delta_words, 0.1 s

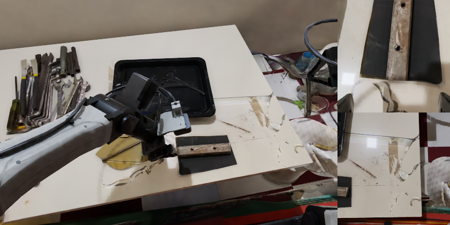R 342 308 291, -9 88 47, 98 1 18, 98. L 10 524 234, 59 80 8, 19 -4 -98, 73. Camera 614, 1 85 53, 100 -1 0

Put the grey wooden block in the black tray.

L right 19 up 7 away 3 tipaway 2 cw 4 tipright 2 close 1
